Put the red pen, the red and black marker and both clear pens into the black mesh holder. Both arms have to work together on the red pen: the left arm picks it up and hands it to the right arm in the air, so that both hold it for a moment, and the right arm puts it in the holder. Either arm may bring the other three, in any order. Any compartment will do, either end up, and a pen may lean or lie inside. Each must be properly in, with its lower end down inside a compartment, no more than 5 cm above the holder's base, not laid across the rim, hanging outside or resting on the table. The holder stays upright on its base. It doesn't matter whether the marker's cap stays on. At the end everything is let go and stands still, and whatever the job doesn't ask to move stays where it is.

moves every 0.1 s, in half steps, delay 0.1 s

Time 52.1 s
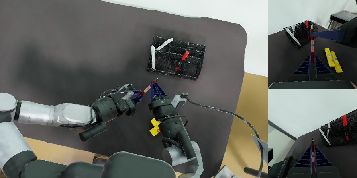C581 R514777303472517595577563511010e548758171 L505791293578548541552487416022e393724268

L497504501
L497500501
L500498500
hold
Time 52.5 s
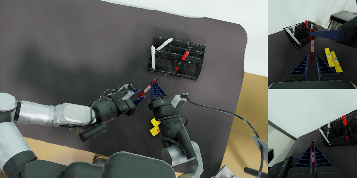C581 R514777303473517595577563511010e549758172 L505791293577548541553487416029e392723268

R522496509 L486490492
R545490516 L472482484
R564488524503504493491 L463480479
R567488527503506486491 L462478476
R569490528503508486491 L461476478
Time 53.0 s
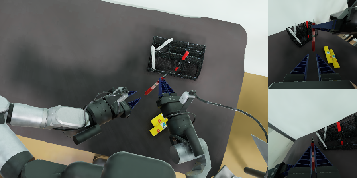C581 R524775307475517595579561510010e554757174 L498787290577548541552488416029e387719265

R543496517502506490491 L477486487
R543498517503508486491 L484488487
R557496525504510480491e500504515 L476482484
R562494527504512480491 L472482484
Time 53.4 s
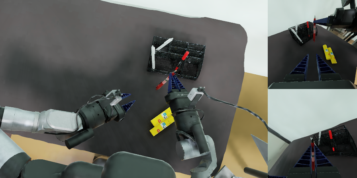C581 R533774311482517597585553507010e555758176 L493784287577548541552488416029e382716263

R559498530506512481491 L481488488
R561502535506514479491 L489492491
R559502535504512478491 L492494493
R557504536504512478491e499506530 L495496496
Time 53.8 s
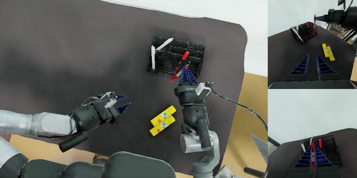C581 R547773318494515599593537500010e553759182 L490782285577548541552488416029e379712260

R562508540506514479491
R554512537506512481491
R547528532505510483491
R543538528504510484491
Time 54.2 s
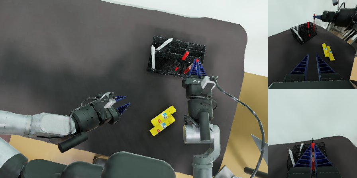C581 R559776325505510599597523493010e552760188 L489782285577548541552488416029e379712260

R536540523501508487491
R529530520502506490491
R515528510500504494491
R504528501
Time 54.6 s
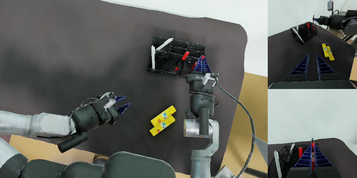C581 R564782328510508599598516489010e550761192 L489781285577548541553487416029e378712260

R502522501
R502518501
R500516500
R499514502
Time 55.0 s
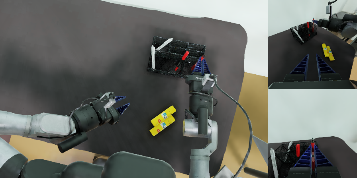C581 R564786328511509599598516488010e549761193 L489781285577548541553487416029e378712260

R499512502
R497512501
R497512501
R499508502
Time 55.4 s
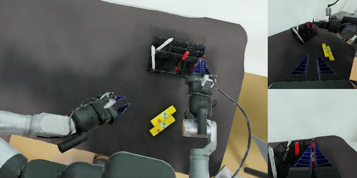C581 R564789328511509599598516488010e549761194 L489781285577548541553487416029e378712260

hold
hold
hold
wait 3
R500500500500500500519
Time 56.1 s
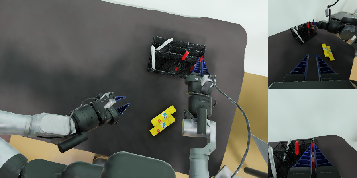C581 R564789328510509599598516488010e549761194 L489781285577548541553487416029e378712260

R500500500500500500519
R500500500500500500514
hold
hold
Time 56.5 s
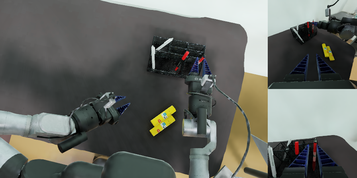C581 R564789328510509599598516488028e549761193 L489781285577548541553487416029e378712260

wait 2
R500488485
R500476468
R500464446500500500506
R500454435499500502506
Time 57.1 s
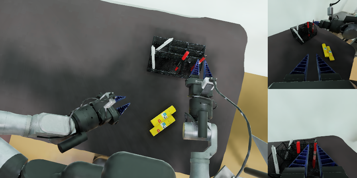C581 R564785323510509599598516488030e549761188 L489781285577548541553487416029e378712260

R499464448501500503511
R499474465502500501509
R499490482500500500505
R500496494
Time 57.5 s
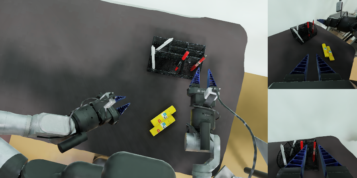C581 R564780315510508599598516489041e550760179 L489781285577548541553487416029e378712260

hold
hold
hold
hold
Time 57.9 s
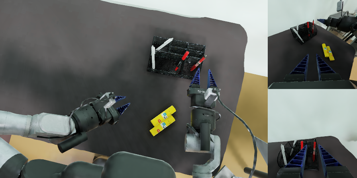C581 R564779315510508599598516489041e550760179 L489781285577548541553487416029e378712260

hold
hold
hold
hold
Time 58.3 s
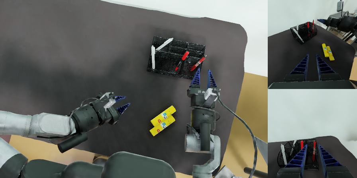C581 R564779315510508599598516488041e550760179 L489781285577548541553487416029e378712260

hold
hold
hold
hold
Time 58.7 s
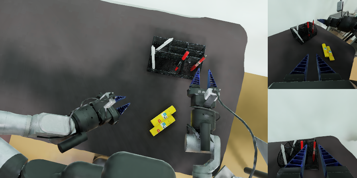C581 R564779315510508599598516488041e550760179 L489781285577548541553487416029e378712260

done
